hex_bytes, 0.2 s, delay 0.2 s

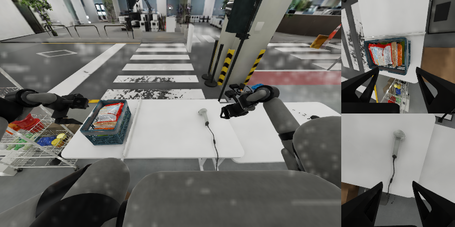R 327 448 438, -11 91 41, 96 0 27, 70. L -418 368 364, 20 92 35, 1 35 -94, 89. Base. Camera 677, 0 71 71, 100 0 0

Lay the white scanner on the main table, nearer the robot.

80080080080080080038980080080080080080003087A816800
